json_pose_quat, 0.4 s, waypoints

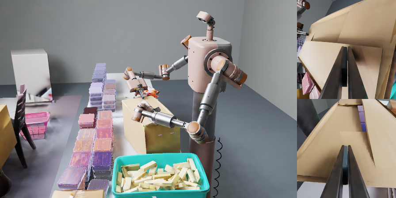R 393 -248 307, -30 82 -50, 94 34 0, 0. L 353 146 316, -33 -76 -56, -48 64 -59, 0. Camera 563 1774 1029, -10 -93 -34, -99 10 0
{"right": {"position": [0.393, -0.248, 0.307], "rotation": [0.411, -0.497, -0.708, -0.288], "gripper": 0.000}, "left": {"position": [0.353, 0.146, 0.316], "rotation": [0.262, 0.161, -0.868, 0.390], "gripper": 0.000}}

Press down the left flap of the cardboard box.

{"left": {"position": [0.350, 0.145, 0.305], "rotation": [0.260, 0.159, -0.873, 0.382]}}
